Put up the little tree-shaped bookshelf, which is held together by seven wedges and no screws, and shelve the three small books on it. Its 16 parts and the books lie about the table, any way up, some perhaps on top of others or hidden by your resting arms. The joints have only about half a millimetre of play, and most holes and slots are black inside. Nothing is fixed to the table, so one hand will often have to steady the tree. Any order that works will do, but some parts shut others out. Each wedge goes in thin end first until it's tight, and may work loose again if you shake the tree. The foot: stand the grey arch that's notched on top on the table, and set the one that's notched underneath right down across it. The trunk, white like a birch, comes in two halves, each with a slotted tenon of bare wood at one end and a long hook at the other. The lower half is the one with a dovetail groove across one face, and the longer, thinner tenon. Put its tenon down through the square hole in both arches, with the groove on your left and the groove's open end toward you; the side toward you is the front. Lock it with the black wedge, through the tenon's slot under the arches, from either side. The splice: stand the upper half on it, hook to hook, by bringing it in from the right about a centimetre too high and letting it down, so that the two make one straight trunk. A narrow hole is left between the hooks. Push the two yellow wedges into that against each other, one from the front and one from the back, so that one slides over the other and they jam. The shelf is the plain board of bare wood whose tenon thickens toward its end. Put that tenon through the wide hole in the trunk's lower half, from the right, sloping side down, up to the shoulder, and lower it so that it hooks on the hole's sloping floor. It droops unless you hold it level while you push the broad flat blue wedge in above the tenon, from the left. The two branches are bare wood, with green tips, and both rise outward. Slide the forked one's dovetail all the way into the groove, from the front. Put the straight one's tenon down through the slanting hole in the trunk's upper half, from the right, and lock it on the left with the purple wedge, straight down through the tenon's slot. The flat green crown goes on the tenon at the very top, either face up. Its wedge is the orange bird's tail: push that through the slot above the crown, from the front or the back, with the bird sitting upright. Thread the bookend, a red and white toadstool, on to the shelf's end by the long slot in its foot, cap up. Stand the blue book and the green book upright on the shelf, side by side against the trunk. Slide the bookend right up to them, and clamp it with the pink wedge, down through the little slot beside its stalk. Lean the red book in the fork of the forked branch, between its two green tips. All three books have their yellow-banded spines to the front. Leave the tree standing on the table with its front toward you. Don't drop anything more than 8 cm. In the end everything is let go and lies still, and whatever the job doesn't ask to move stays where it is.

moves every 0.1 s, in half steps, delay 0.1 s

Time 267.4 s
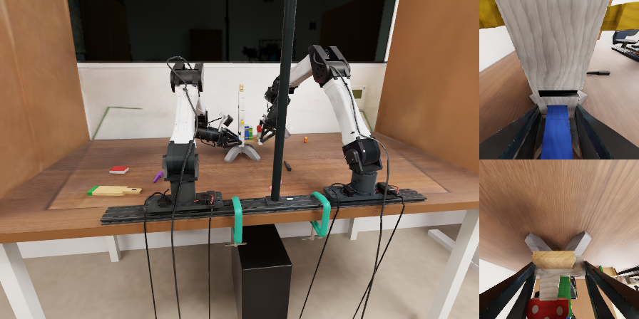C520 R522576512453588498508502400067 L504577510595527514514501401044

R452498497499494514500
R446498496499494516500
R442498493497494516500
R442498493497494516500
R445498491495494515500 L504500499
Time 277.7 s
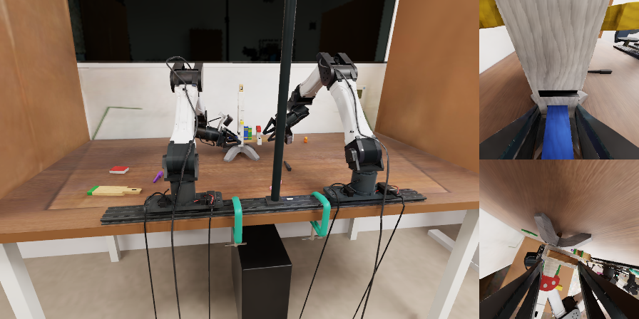C520 R528574515418557491533534412051 L503577511595528515515502401044

R497498504502498500495
R497496504502498500495
R497496504502498500495 L503502496
R499494504504500501495 L503502496
R499494504504500501495 L503500496
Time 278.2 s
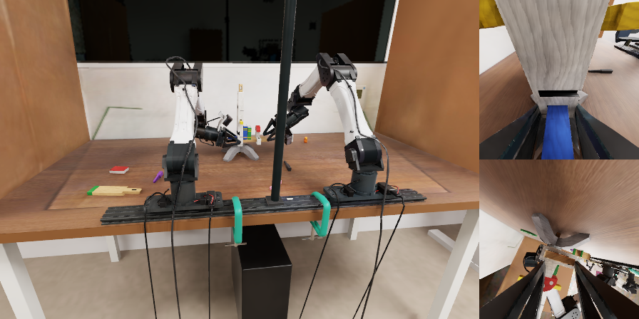C520 R528574515418556490534534412042 L502577512595528515515503401044

R499494504502500500495 L501502496
R499494504502500500495 L503502496
R501494504502500500495 L503502496
R501494504502500500495 L505500495
R501494506502500500495 L505500495
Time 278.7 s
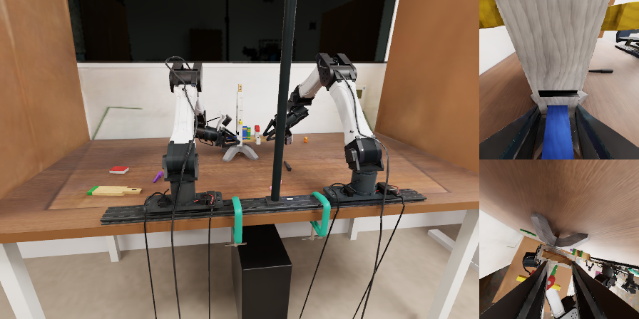C520 R527574515418557490534534412034 L502577512595528516516503401044

R501494506504502501495 L505502495
R501492506504502501495 L505502495
R501492506504502501495 L505500495
R501492506504502503495 L507500495
R501492506504502503495 L507500495
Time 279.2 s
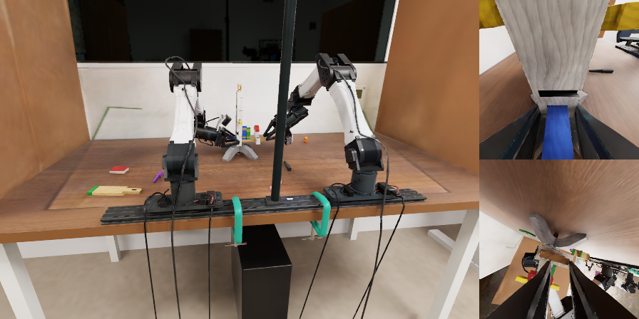C520 R527574515418557489535533412026 L501577512595528516516502401044

R501492506504502503495 L507500495
R501492506502502502495 L509500494
R501492506502502502495 L509500494
R503492507504502503495 L509500494
R503492507504502503495 L512500492
